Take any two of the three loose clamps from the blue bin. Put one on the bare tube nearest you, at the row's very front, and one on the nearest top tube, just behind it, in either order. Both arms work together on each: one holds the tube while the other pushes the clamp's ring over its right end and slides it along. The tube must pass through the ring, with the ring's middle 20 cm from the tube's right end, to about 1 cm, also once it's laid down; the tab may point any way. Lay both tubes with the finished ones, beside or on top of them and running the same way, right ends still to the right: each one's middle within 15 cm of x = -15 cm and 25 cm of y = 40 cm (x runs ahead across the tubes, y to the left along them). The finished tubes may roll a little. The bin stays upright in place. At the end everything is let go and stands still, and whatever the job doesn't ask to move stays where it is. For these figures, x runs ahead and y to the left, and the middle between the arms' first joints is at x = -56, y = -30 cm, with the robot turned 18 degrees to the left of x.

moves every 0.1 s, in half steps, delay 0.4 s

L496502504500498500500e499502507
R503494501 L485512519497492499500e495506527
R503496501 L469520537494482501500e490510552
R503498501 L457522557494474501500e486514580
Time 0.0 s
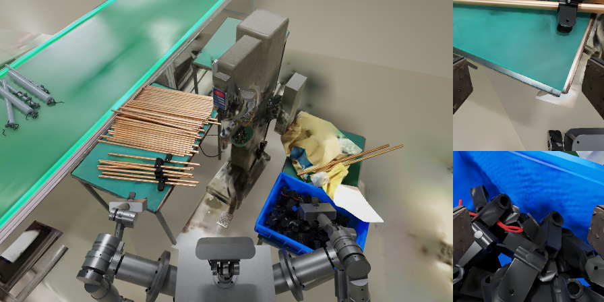C555 R608810394498563577600498503078e611783246 L386808391498582557600503500078e381801276

R503496501 L445520574493468499500e485512601
R503496501 L432514587492460497500e484506622
L423506596492454493500e487498636
L424490603495448489500e492486647
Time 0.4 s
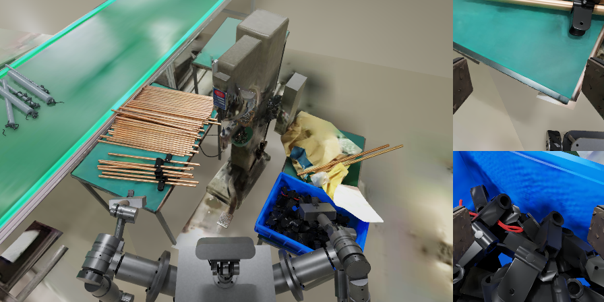C555 R608810394498563577600498503078e611783246 L382811396493584554600502509078e379802284

L428476603496444487500e498474653
L436464601494442483500e504460657
L450452594494442479500e507446655
L467446586495444476500e513434643
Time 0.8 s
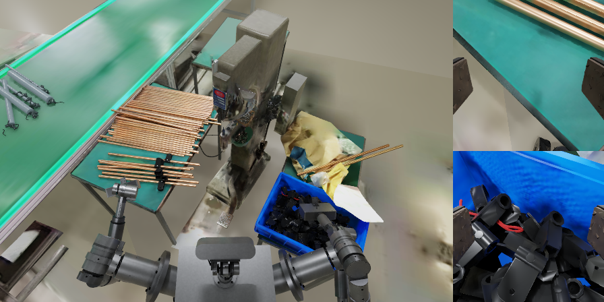C555 R608810394498563577600498504078e611783246 L366815413481588543591500541078e376802308

L486438580496448473500e518426632
L502438568496454473500e520422617
L515438557494460474500e520422599
L523442547492468475500e519424584
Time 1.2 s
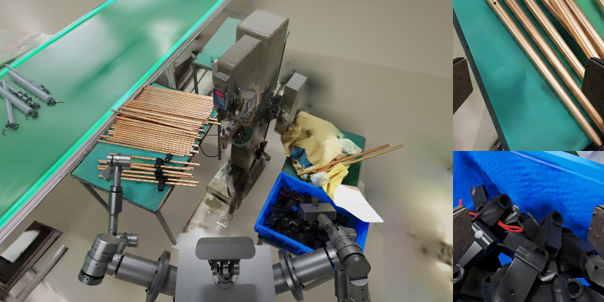C555 R608810394498563577600498503078e611783246 L352809433478593528564492576078e376793340

L524448535494476479500e517434565
L524460526495482485500e514450547
L516476514496490493500e508470525
L508488507e505488511
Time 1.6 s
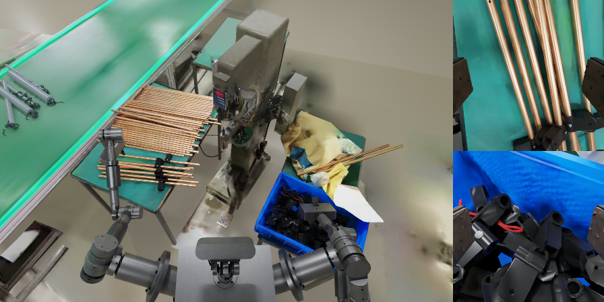C555 R608810394498563577600498503078e611783246 L352797446490598517533487594078e380778362

L503496501
hold
hold
hold
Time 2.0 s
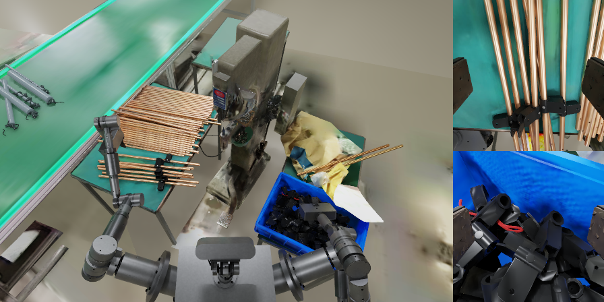C555 R608810394498563577600498503078e611783246 L356790450498599514522487597078e382769371

L502504508e503498501
L499516525504500498500e501498502
L496528546508500498500e498498501
L495540567512500501500e497496504
L495552580515502499500e497496504
L496560587517502498500e497494504
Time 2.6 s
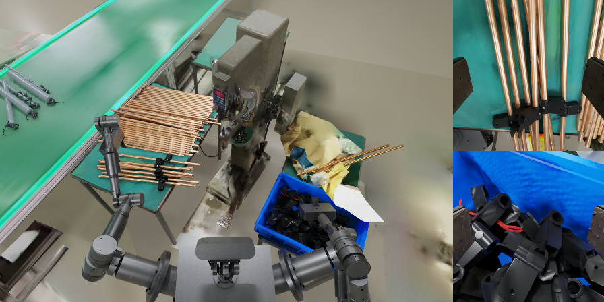C555 R608810394498563577600498503078e611783246 L356791451498599513521487597078e382769371

L498566590517500498500e496492504
L502568590518500496500e496490506
L502570586520500495500e496492504
L505568578521500497500e497494504
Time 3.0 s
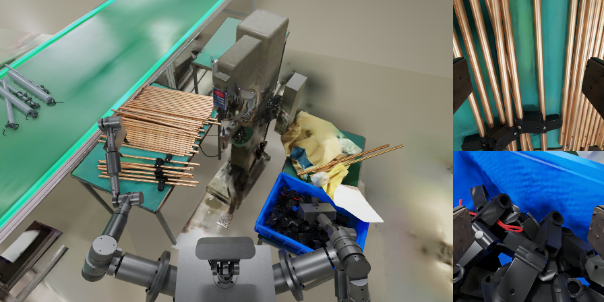C555 R608810394498563577600498503078e611783246 L354801467498597523521478595078e381768372

L508562565516500496500e497494504
L510554555513498496500e496492504
L509544545513498496500e497496504
L508532530510500497500e500500500
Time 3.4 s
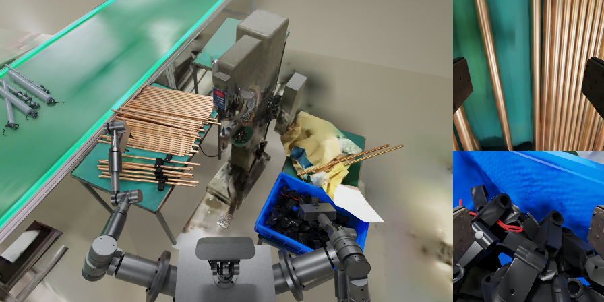C555 R608810394498563577600498503078e611783246 L354816486501593537521463591078e380766373

L504518516e500500500
L503506505e500500500
hold
hold
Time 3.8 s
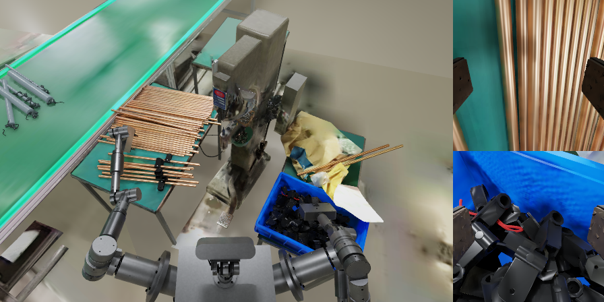C555 R608810394498563577600498503078e611783246 L356827497503588547519453586078e379765374

hold
hold
R501502502498502501500e496506506
R503510505493504499500e488518521
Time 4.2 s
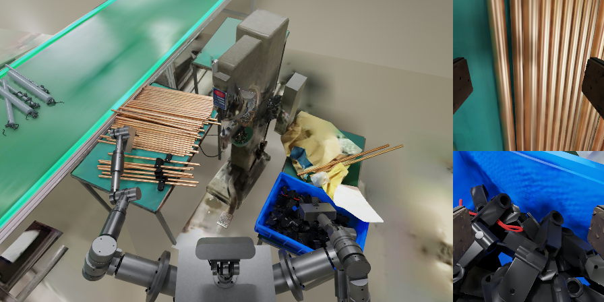C555 R608810394498563577600498503078e611784247 L356829498504588548519452586078e379764374

R506518508488510499500e477534540
R509524509483516502500e467546559
R511528508479520502500e456552578
R508526503475526503500e448552588
R504522494472532507500e441548594
R496514488473534509500e438540595
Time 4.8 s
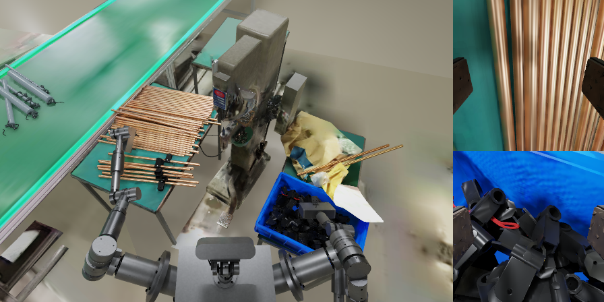C555 R609813394503568573600498498078e607788253 L356829498504588548519452586078e379764374

R485510478472532512500e437528589
R478504473475530512500e440518581
R477500471478528511500e448510566
R477498476482522509500e460504551
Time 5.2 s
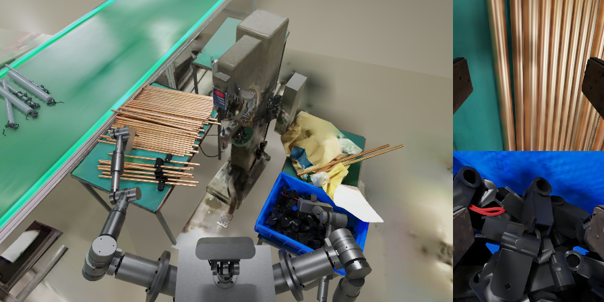C555 R611819393514582556597499478078e597798270 L356829498504588548519452586078e379764374

R481498485489514505500e476502532
R493498495496506502500e490500512
hold
hold
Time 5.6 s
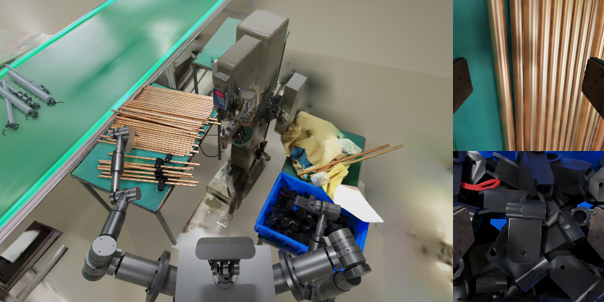C555 R607820388517591537590500457078e586802285 L356829498504588548519452586078e379764374

hold
hold
R500504500500500500495 L502504504503500501493
R500506500500500500495 L503506505503500501493
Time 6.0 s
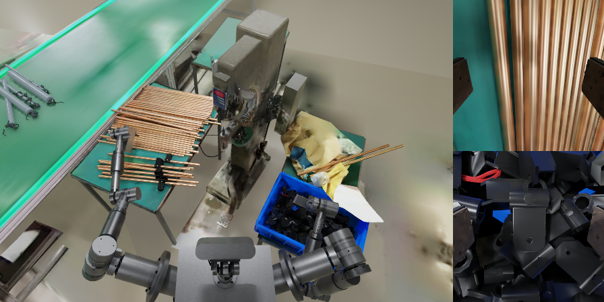C555 R606819386517593534589500454078e583802288 L356829498504588548519452586078e379764374

R499510498500500500488e530504492 L505512506502500499482
R500512500500500500489e537504489 L506514508504500498484
R502514499500500500487 L506516508504500498480
R500514500500500500489 L506516508504500500484
R500514500500500500486 L509516509504502500480
R500512500500500500489e523500488 L508518507504502498483
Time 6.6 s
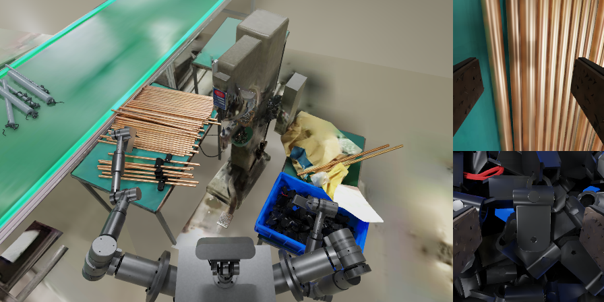C555 R605821387517593534588501453066e585803287 L357830499504587550519450585061e379765374

R499514498500500500494e528500488 L504514509502500499491
R502516499 L503514510500500500495
R499516498 L500514509
R499516498 L500512509
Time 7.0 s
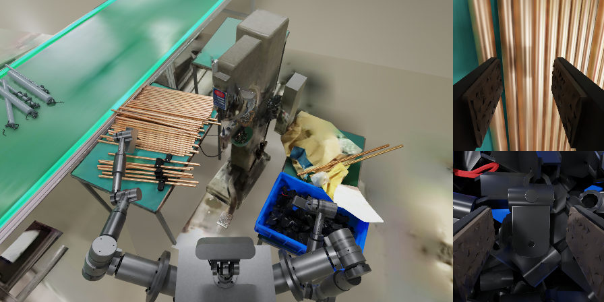C555 R605824387517593534589501454047e588802285 L358833501504585553519448583032e380765374

R499516498 L501510506500500500495
R498516496e514498488 L501508506500500500495
R499514498500502500495e518500491 L501506506500500500494
R502510499500500500495 L500504504500500500495
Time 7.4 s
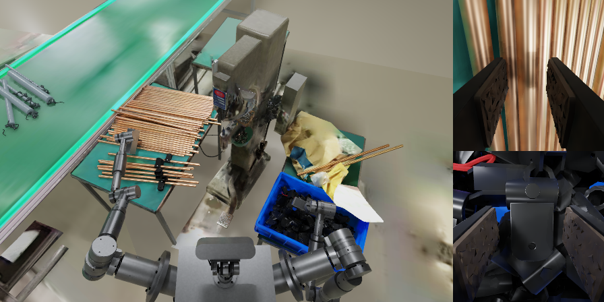C555 R605827387517592534589500454043e591802283 L359837503505585553519447583026e379762375

R499508498 L499502503
R499506498 L499502503
R500502500500500500461 L501502502500500500481
R500500500500500500462 L501500502500500500481
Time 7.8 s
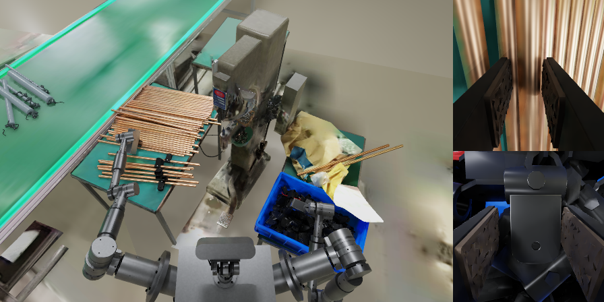C555 R605830386517593534588501453039e592802280 L360839504505585553519447583020e378759377

R500500500500500500469 L500500500500500500486
R500500500500500500469 L500500500500500500486e503508496
R500500500500502500469 L500502500500500500486
R500496500 L502494499
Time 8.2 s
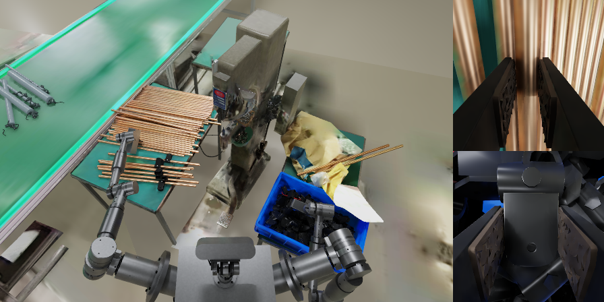C555 R605831386517592534588501453031e592802280 L360839505505585553519447583015e378758378

R500492500 L501492497
R500486500 L498488496
R500480500 L497482495
R500476500 L497478495
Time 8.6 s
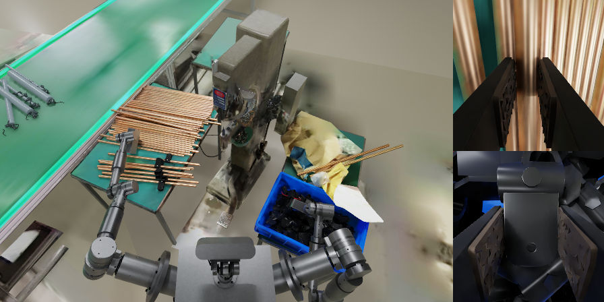C555 R605831386517592534588501453031e592802280 L359839505505585553518447583015e378758378

R500476500e511504517 L496478493
R496478502504498498490e510502506 L494478492
R495478503506496499490 L494480492
R490480503509494500490 L494480487
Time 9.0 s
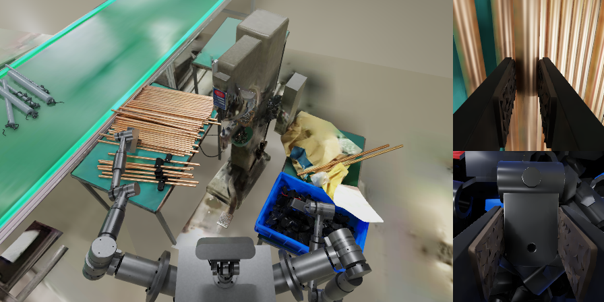C555 R604828386517593533588501453031e593802281 L359835504505585553519447583015e379761376

R487482504513492500490 L493480486
R484482504515492499490 L490484485e495520485
R483484502515492499490 L489484483e495520485
R483484502513492500490 L486484480
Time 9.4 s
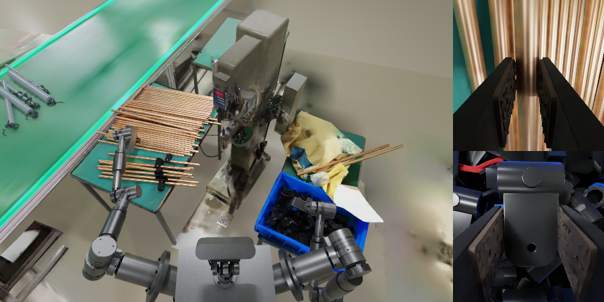C555 R604823386517591537589502455031e594802282 L359830503505585553519447583015e380763375

R485484501513492500490 L487484482
R483484502515492499490 L487484482
R482484500515492499490 L487484482
R485484501515492499490 L486484480
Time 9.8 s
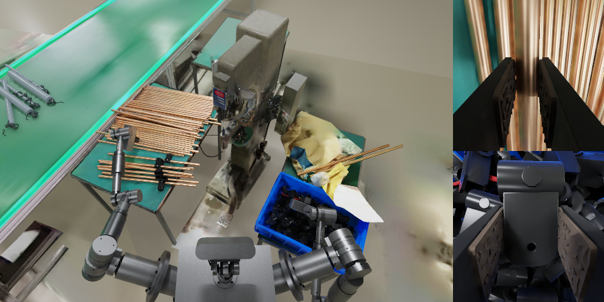C555 R600819387514586548592506461031e595800273 L359825500506584553519447583015e380767372

R485484501515492499490 L485486478
R483484502513492500490 L486488476
R485484501513492498490 L485490474
R485484501515492499490 L484490477
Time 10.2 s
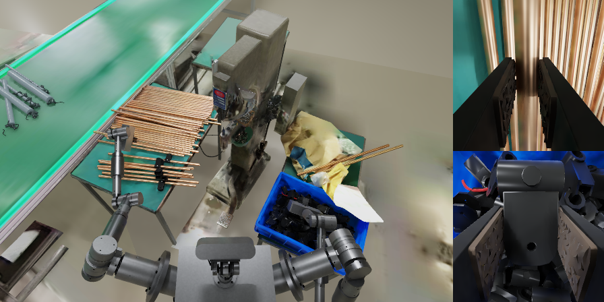C555 R596815388511580559594510468031e596796263 L358821497505585553519447583015e381770370

R483484502515492499490 L484490477
R483484502515492499490 L483490475
R484482504515490499490 L481490476
R485484501513490498490 L481490476
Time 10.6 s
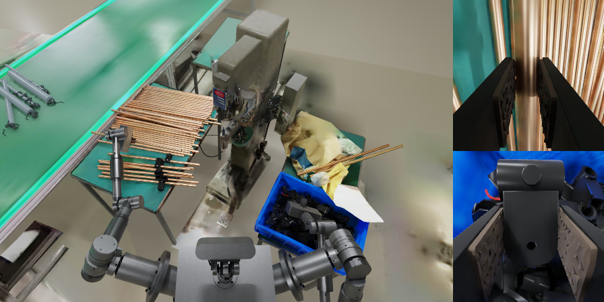C555 R593811389507573568596513476031e600791254 L357817493505585553519447582015e381773368

R483484502513492500490 L481488476
R484482504513494500490 L481488476
R485484501513494498490 L481490476
R485484501513492498490 L481490476
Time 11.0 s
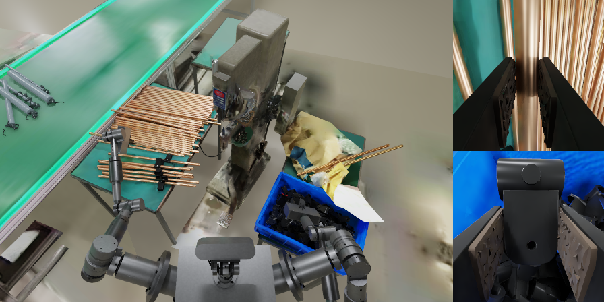C555 R589808390503564577598515484031e606785246 L356814488506584553519447582015e381776365

R484484504511492499490 L480490474
R484484504511494499490 L480490474
R485484501512494501490 L481490476
R489488501507496501490 L482494482
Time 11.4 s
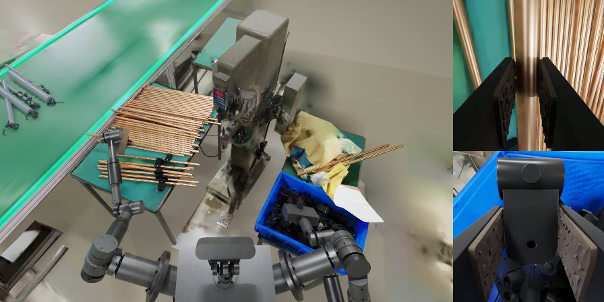C555 R585804390499556583598515491031e610780241 L355811484506584553520447582015e382778363

R494492501504498500490 L482498487
R496496502 L482502491
L484504495
L484502495
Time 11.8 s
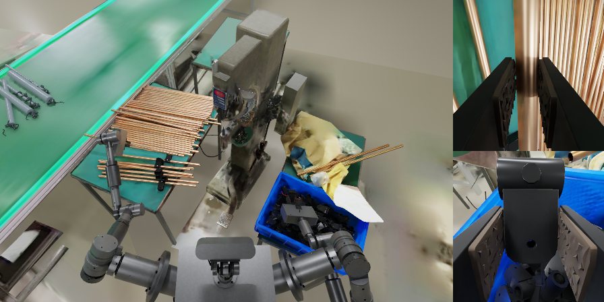C555 R582800391494549587599516498031e613777239 L354808480506584553520447582015e382780362

L484502495
L485504496
L490502498
L495500498
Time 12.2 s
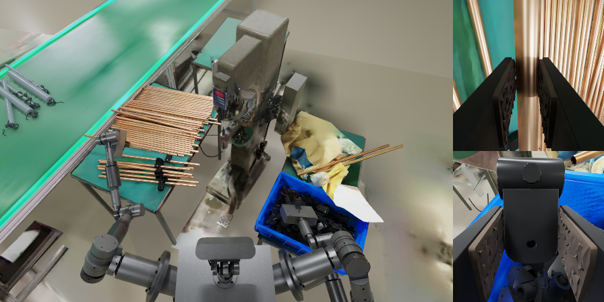C555 R581799391494548588599516498031e614776238 L354808479506585553520447582015e381780361

L496500497
hold
hold
hold
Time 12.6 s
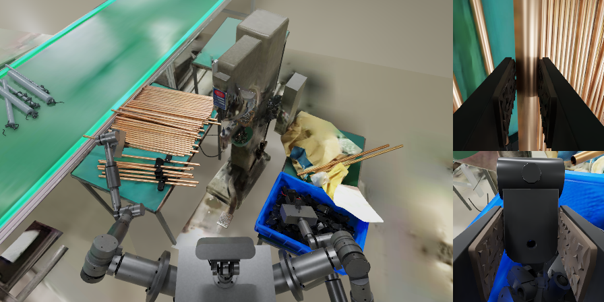C555 R581799391494548588599516498031e614776238 L353808478505585553519447583015e382780361

L508498503e503500501
L535490507501500497490e506498504
L571478514499502494490e512496507
L605470519498504492490e518490513
L636462518498506492490e523488515
L664456511496508491490e529486517
L688454501493508490490e535482521
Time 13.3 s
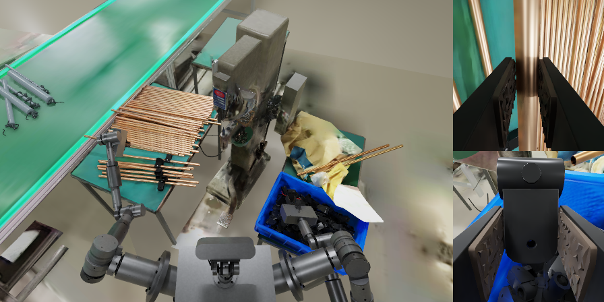C555 R581799391494548588599516498031e614776238 L357807479506585553518447583015e383780362

L700454486492508493490e539480521
L712458469490510494490e544478521
L714464450489508496490e546476520
L711470431487508500490e549474518
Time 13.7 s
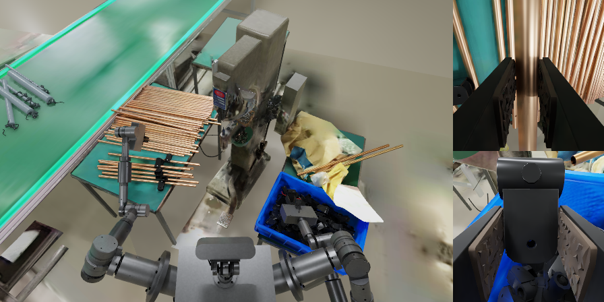C555 R581799391494548588599516498031e614776238 L389799482514586550517448584015e388777365

L703478413486508503490e552472519
L686488399487506506490e552474515
L667496391488506508490e552476510
L646504385488504512490e552474510
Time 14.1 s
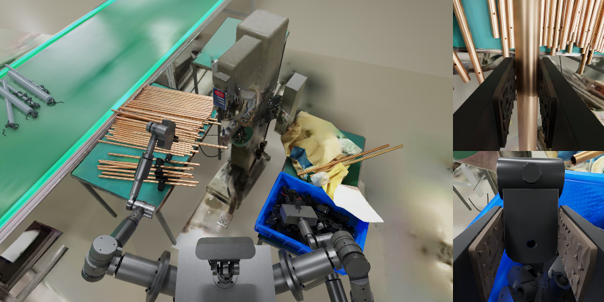C555 R581799391494548588599516498031e614776238 L434790474520589542519455587015e397773369

L622510386492502515490e548474507
L600514390495502516490e545478505
L576518402495500516490e539480503
L559516415498500514490e534482501
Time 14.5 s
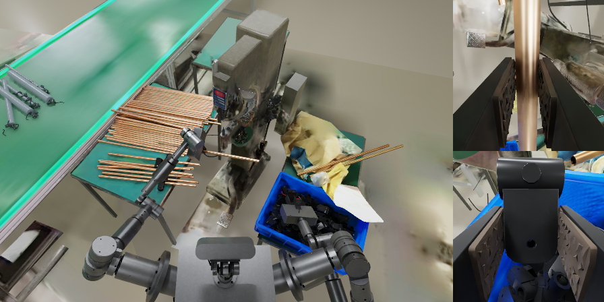C555 R581799391494548588599516498031e614776238 L473789452517593531524465591015e408767372

L541514433499500512490e527488500
L525512452500498509490e520492499
L514506471e511494499
L505502488e504498500
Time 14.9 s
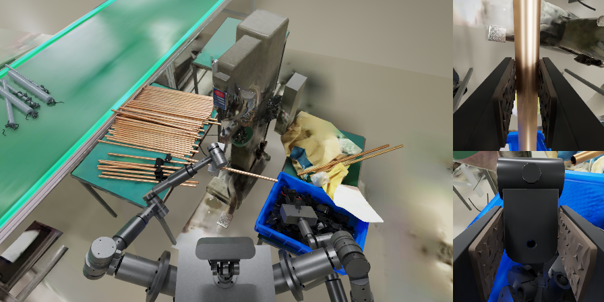C555 R581799391494548588599516498031e614776238 L493792429507596527527473592015e417763373

hold
hold
hold
hold
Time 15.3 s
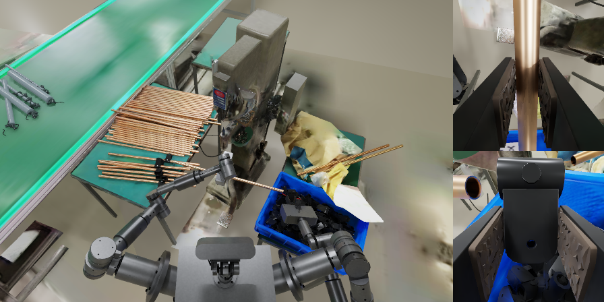C555 R581799391494548588599516498031e614776238 L498794420501596526528474593015e420761373

R498504501
R496506502
R495504503
R496504502
R496504502
R495502503
R495502503
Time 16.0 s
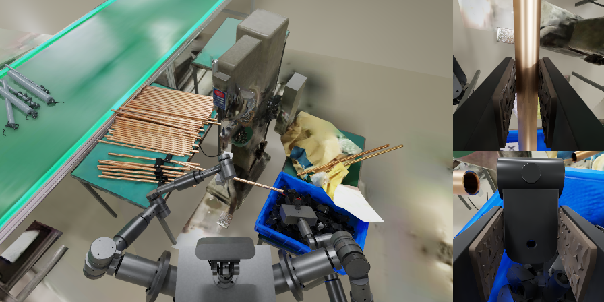C555 R581800391494548588599516498031e613776238 L498794420501596526528474593015e420761373

R495502503
R495502503
R494500501
R494500501
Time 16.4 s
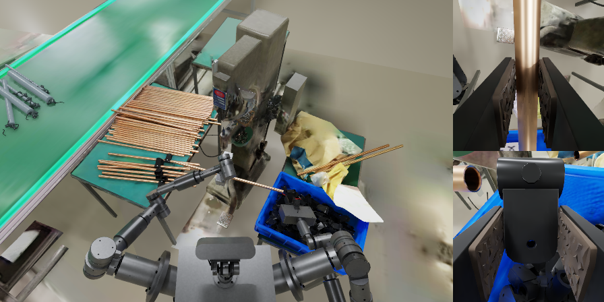C555 R580801391494548588599516498031e612777239 L498794420501596526528474593015e420761373

R496500500
R496500500
hold
hold
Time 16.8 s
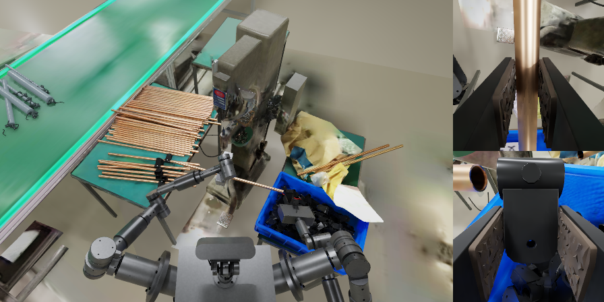C555 R579801392494548588599516498031e611777239 L498794420501596526528474593015e420761373

hold
hold
R495494498
R492490497
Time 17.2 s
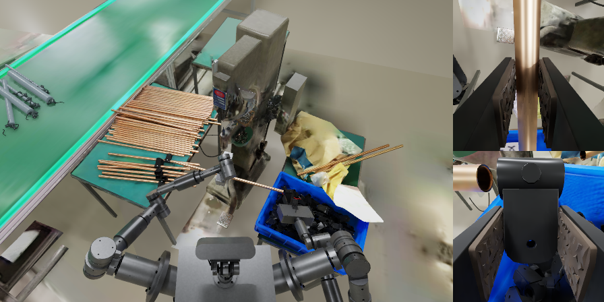C555 R578801392494548588599516498031e610778239 L498794420501596526528474593015e420761373

R493494499
R493498499
R493500499
R493498499
R496498497
R497498495
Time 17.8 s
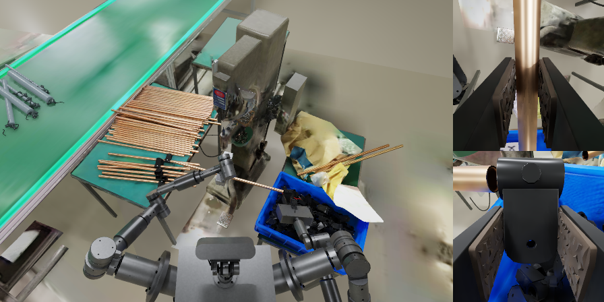C555 R577800391494548588599516498031e608778239 L498794420501596526528474593015e420761373

R499496494
R499496494
R497496495499504498490
R496496497500508496490
